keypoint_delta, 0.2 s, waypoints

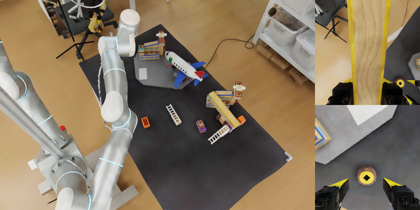R -224 1194 1027, -24 97 11, -44 -1 -90, 66. L -368 1041 1186, 0 100 1, 95 1 -31, 31. Camera 1260, 0 87 50, 100 0 0

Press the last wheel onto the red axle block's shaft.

R488549504503499504499499496 L500499500471501509530501489
